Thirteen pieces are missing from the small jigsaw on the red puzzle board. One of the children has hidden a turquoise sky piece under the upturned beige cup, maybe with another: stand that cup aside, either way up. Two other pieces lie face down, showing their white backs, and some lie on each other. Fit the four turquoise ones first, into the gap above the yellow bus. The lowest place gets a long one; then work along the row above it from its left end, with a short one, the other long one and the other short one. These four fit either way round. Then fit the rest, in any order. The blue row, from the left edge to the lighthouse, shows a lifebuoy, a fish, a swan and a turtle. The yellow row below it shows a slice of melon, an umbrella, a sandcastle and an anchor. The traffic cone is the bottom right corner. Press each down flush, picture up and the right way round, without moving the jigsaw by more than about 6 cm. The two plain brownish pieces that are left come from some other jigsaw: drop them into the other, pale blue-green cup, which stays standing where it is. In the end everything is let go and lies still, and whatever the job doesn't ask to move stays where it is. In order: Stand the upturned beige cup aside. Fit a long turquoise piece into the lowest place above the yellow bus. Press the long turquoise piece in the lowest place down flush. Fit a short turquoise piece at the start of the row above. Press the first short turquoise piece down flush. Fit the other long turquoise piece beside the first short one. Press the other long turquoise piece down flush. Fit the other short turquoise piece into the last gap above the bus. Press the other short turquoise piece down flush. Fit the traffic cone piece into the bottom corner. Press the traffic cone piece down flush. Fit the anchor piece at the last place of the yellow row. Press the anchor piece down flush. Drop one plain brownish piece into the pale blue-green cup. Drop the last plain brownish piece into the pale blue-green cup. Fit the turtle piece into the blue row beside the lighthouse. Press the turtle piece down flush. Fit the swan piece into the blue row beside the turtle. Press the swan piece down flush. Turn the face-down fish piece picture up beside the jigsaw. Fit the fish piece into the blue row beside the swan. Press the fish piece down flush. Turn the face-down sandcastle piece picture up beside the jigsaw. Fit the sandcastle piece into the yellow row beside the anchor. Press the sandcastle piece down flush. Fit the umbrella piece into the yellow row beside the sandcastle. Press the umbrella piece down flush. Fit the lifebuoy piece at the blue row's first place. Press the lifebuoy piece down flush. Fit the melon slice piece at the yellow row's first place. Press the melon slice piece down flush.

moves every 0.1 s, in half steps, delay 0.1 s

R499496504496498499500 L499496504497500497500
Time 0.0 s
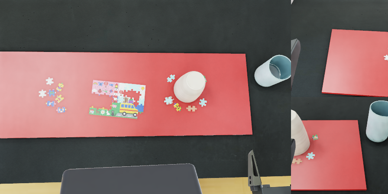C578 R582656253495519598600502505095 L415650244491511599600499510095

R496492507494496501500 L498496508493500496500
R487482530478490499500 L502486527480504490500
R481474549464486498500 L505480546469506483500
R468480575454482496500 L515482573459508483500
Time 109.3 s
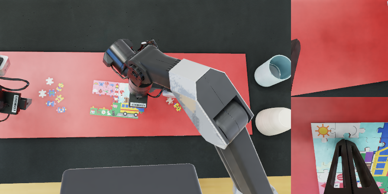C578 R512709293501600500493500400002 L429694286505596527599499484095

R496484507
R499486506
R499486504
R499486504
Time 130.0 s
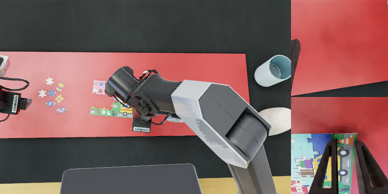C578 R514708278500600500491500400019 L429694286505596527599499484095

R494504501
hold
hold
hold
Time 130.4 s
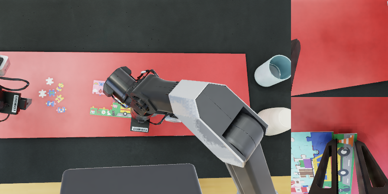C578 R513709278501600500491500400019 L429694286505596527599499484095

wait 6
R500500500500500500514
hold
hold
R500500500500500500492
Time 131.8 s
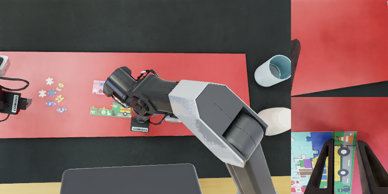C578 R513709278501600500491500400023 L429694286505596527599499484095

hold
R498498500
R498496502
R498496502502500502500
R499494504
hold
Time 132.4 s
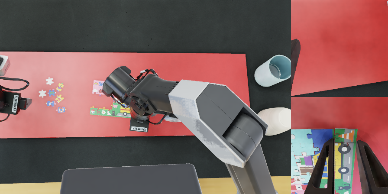C578 R513709278500600500491500400023 L429694286505596527599499484095

hold
hold
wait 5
R509502498500500500482
R517502497500500500482
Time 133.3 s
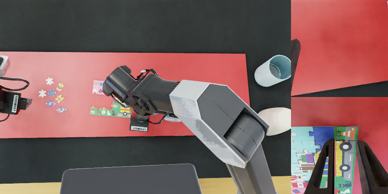C578 R513708278500600501491501400018 L429694286505596527599499484095

R515506497498500498493
R509512496
R505516495497500497500
R505516495
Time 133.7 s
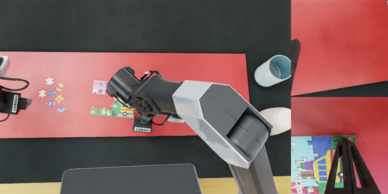C578 R515709277500600500491500400001 L429694286505596527599499484095

R503514497
R502510498
R500504500
R500502500
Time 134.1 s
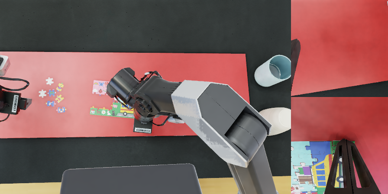C578 R515710277501600500491500400001 L429694286505596527599499484095

hold
hold
R500504500
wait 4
R499494504502500500500
R497486505503500503500
R493464515509502508500
R490446520512502513500
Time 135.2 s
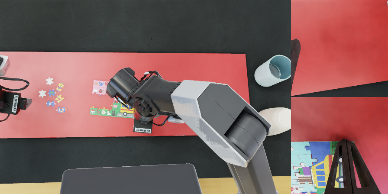C578 R515709277501600500491500400001 L429694286505596527599499484095

R496454518508492510500
R504478509505484505500
R522494505500452498500
R536496504499420496500
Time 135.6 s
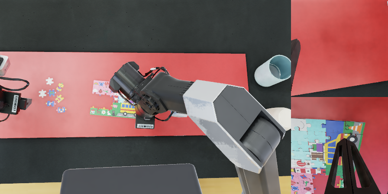C578 R515703280496600504504504400001 L429694286505596527599499484095

R546494506499408496500
R550492505501402496500
R551492503503400495500
R548494504503402495500
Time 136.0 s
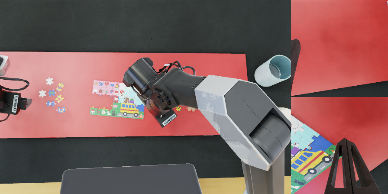C578 R523704281498600501569502428001 L429694286505596527599499484095

R548494506505400497500
R550494507507400497500
R550492505509402498500
R550492505508400500500
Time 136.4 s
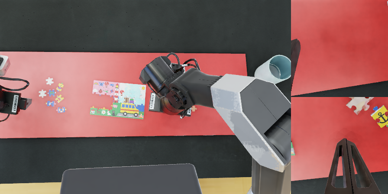C578 R532704282499600502600501497001 L429694286505596527599499484095

R546496506506414499500
R540500504506428501500
R522512501503458503500
R515520499502486500500
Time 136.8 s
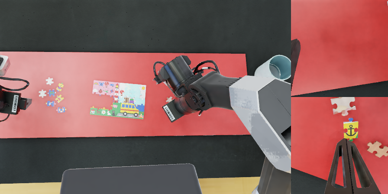C578 R540704283497600505584500555001 L429694286505596527599499484095

R504518499
R503514497
R502506498
hold
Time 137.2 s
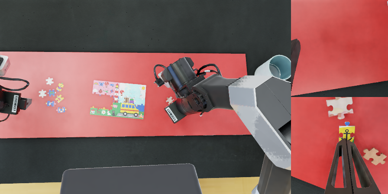C578 R541707283497600506581499558001 L429694286505596527599499484095

hold
hold
hold
R502504498500500500521
R505508497500500500521
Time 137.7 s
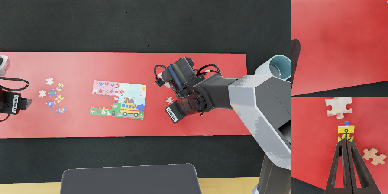C578 R541707283497600506581499558006 L429694286505596527599499484095

R505514497500500500512
R503518497
R500516498
R500510498
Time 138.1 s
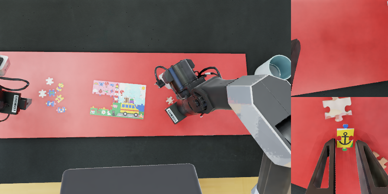C578 R542710283497600506581499558022 L429694286505596527599499484095

R500506500
R500504500
R500504500
R500506500
R500506500
R500504498
R500504500
R500504500
R500504500
R500504500
R500504500
R500504500
R500504498
R500504500500500500495
R500504500500500500495
R500504500500500500495
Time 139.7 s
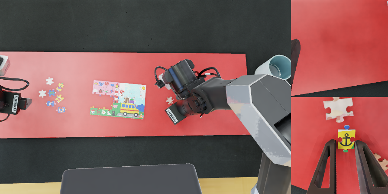C578 R541710283496600506581500558020 L429694286505596527599499484095

R500504498498500500495
R503504497498500500495
R503504497498500498495
R501504496498500498495
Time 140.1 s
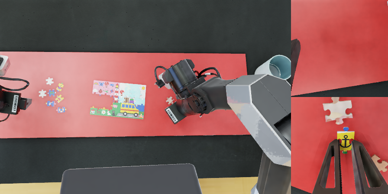C578 R541710283496600507581500558014 L429694286505596527599499484095

R501504496498500500495
R501504496498500500495
R501504496498500500508
R501500496
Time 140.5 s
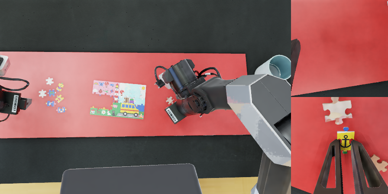C578 R541710283496600507581500558013 L429694286505596527599499484095

R501496496
R500492498
R500486498
R500486500
